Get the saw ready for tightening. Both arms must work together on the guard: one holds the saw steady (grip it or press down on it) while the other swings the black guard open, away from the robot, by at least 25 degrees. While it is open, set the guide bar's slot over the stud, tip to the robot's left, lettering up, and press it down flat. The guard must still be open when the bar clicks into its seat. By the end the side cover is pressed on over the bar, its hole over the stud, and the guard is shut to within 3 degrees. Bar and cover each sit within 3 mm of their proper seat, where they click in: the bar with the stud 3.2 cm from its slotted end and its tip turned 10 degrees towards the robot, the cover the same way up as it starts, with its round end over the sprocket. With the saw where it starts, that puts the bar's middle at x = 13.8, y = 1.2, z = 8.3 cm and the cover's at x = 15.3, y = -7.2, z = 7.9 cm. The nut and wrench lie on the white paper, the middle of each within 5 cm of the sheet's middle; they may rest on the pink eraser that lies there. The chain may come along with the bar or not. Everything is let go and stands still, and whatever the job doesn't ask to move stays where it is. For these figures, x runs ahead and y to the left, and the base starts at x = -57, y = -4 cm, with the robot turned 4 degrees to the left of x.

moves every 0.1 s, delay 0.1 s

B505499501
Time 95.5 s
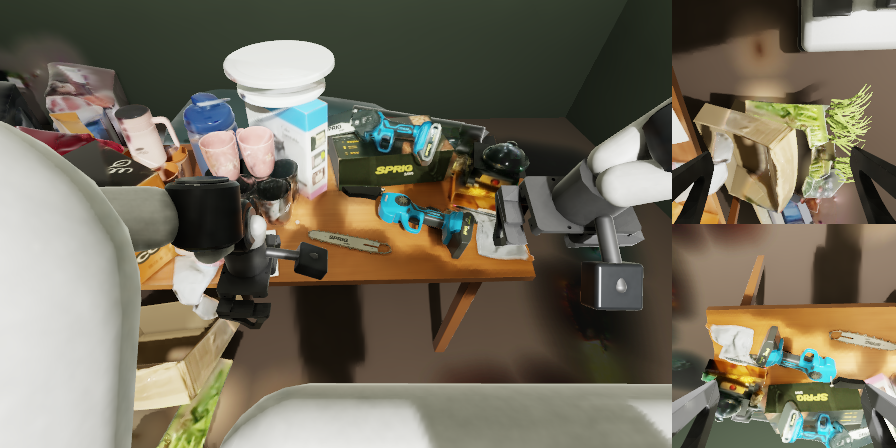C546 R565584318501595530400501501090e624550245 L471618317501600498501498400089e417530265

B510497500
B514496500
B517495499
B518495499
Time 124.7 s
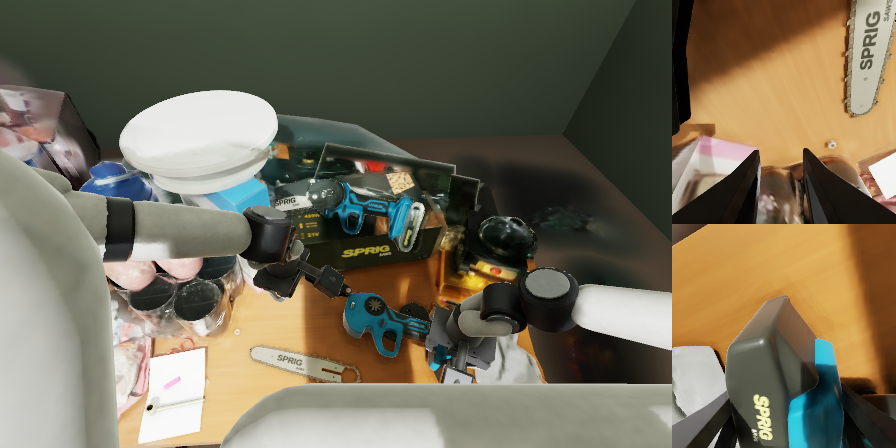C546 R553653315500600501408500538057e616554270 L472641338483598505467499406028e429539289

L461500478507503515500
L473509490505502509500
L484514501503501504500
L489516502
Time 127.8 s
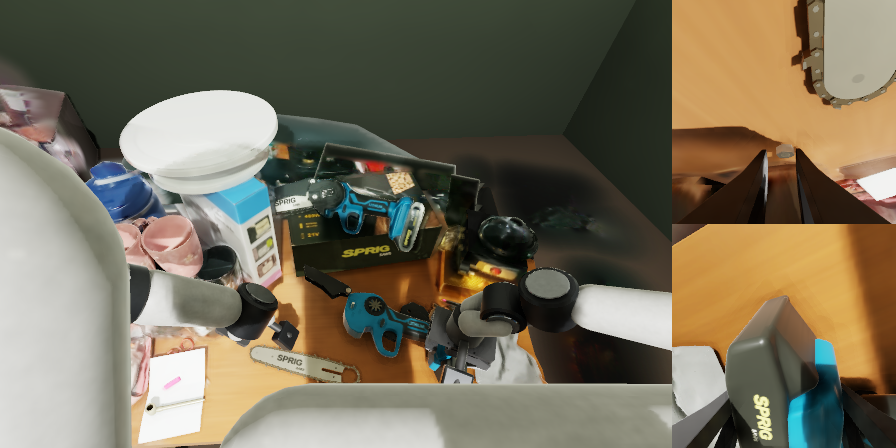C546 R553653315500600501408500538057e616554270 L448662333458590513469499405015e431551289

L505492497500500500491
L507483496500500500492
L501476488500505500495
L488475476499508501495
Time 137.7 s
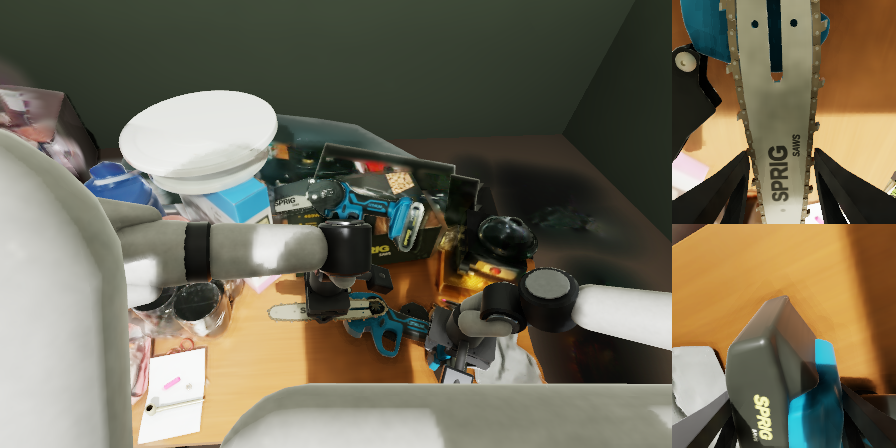C546 R552653314500600501407500537057e615554270 L493637329488599502513504401042e438554294

L501496503
L501496503
L500497503
L501497502
L500498502
L500498501
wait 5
L500501502
L500502505
L499503507
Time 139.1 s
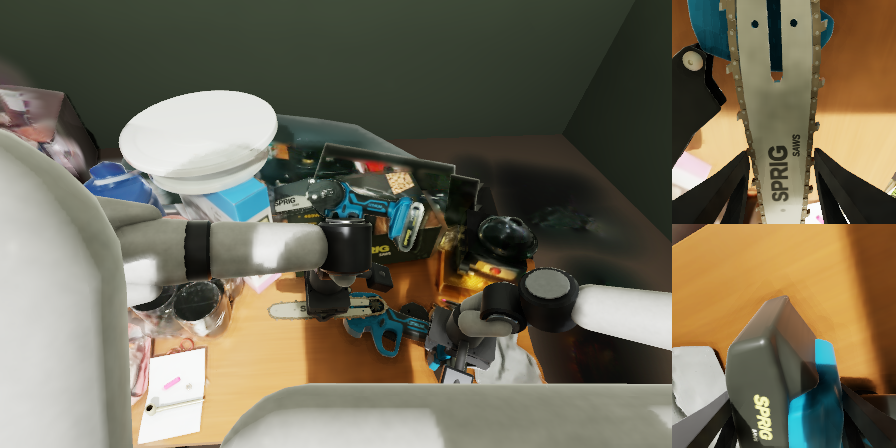C546 R552653314500600501407500537057e615554270 L493637330488599502513504401042e438554294

L499504508
L499504507
L500504506
L500502504
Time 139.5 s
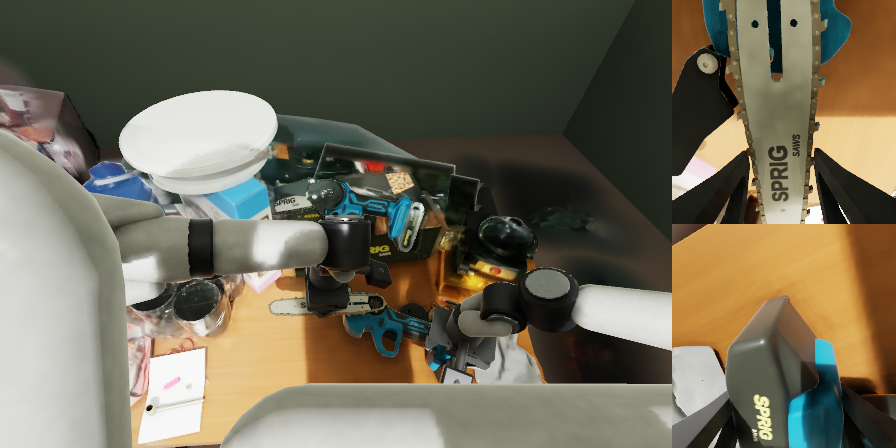C546 R552653314500600501407500537057e615554270 L493638332488599503513504401042e439554294

L500501502
hold
hold
hold
hold
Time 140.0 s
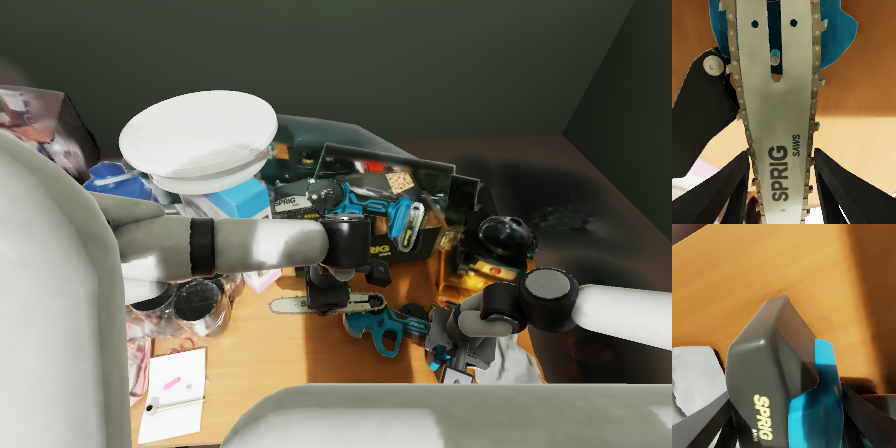C546 R552653314500600501407500537057e615554270 L493638333488599503513504401042e439554295

hold
hold
L499504500
L499507500500500501490
L499508500500500502490
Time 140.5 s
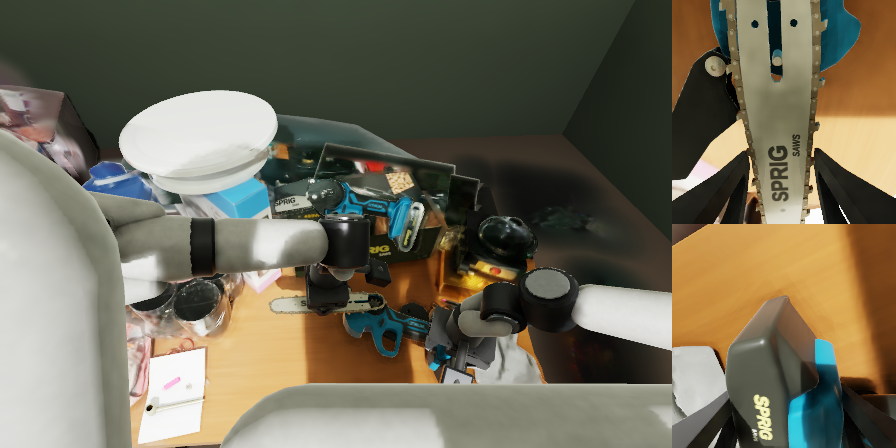C546 R552653314500600501407500537057e615554270 L493638333488599503513504401042e439554295

L498508500500500503490
L498507499
L497507498
L494508498
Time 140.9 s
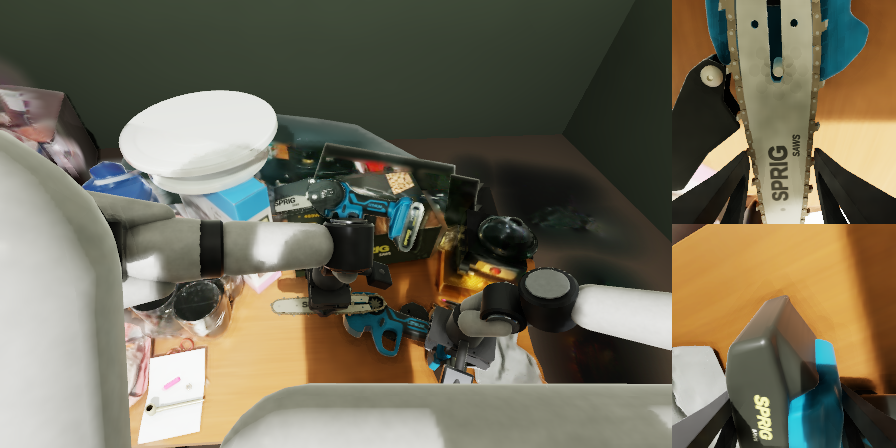C546 R552652314500600501407500537057e615554270 L493640334487599503513504401042e441555295

L494510497
L495508497
L495508497e500500500
L494507497
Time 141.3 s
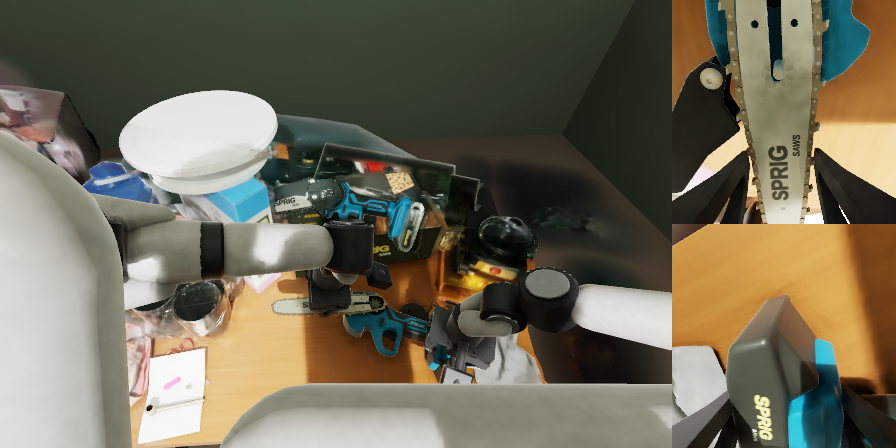C546 R552652314500600501407500537057e615554270 L494641334487599503512505401042e441555295

L494506498
L493506497
L493506497
L493506497
L493506497
L493506497
L493506497
L493506497
L493506497
L493506498
L493503498
L492501498
L492501498
L493501498
